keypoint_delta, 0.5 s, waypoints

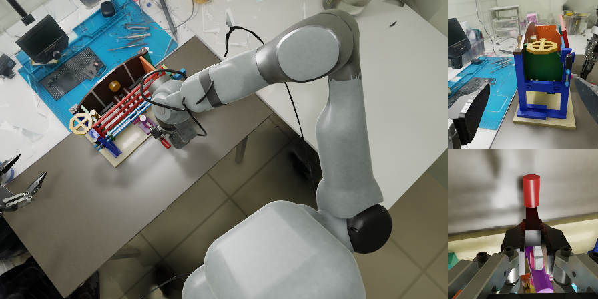R -191 1015 324, -31 95 6, -72 -19 -67, 17. L -480 862 197, 53 17 83, 84 0 -54, 80. Camera 1074, 0 96 26, 100 0 0

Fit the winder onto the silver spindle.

R496501493491498491515505512 L500500500504500498496500502
